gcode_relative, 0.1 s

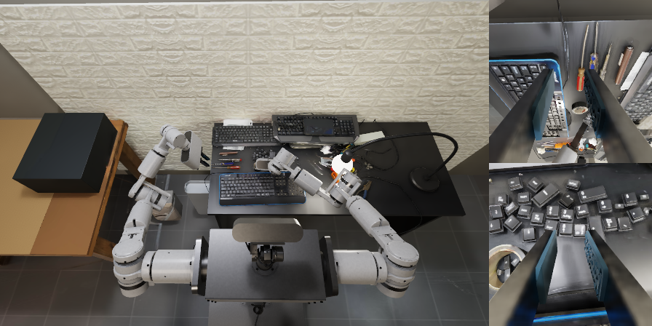R 593 -78 52, 59 -3 -80, -6 -100 -1, 23. L 539 253 138, 7 -38 -92, 100 -1 8, 26. Camera -113 38 1283, 49 2 -87, 1 -100 -2

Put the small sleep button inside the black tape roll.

T1 G91 G1 X2.3 Y-23.9 Z0.8 A0.2 B1.1 C-4.8 S23.3
T2 G91 G1 X0.0 Y0.0 Z0.0 A0.0 B0.0 C0.0 S25.5
